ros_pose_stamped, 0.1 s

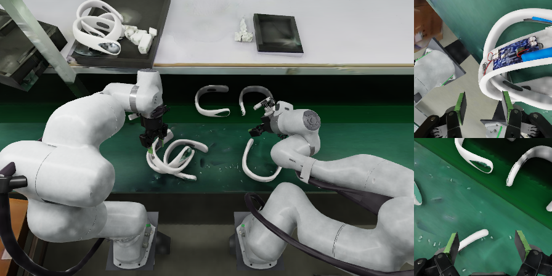R 440 -282 181, 43 33 -84, 61 -79 0, 88. L 320 179 194, -49 5 -87, 69 -58 -43, 58. Camera -102 -48 1116, 46 0 -89, 0 -100 0
right_pose: {position: {x: 0.4400, y: -0.2823, z: 0.1809}, orientation: {x: -0.909, y: -0.309, z: -0.266, w: 0.089}}
right_gripper: {position: 0.0875}
left_pose: {position: {x: 0.3198, y: 0.1793, z: 0.1944}, orientation: {x: -0.863, y: -0.436, z: 0.217, w: 0.137}}
left_gripper: {position: 0.0582}

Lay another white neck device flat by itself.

right_pose: {position: {x: 0.4403, y: -0.2848, z: 0.1799}, orientation: {x: -0.910, y: -0.308, z: -0.264, w: 0.085}}
right_gripper: {position: 0.0876}
left_pose: {position: {x: 0.3192, y: 0.1803, z: 0.1955}, orientation: {x: -0.863, y: -0.437, z: 0.215, w: 0.136}}
left_gripper: {position: 0.0576}
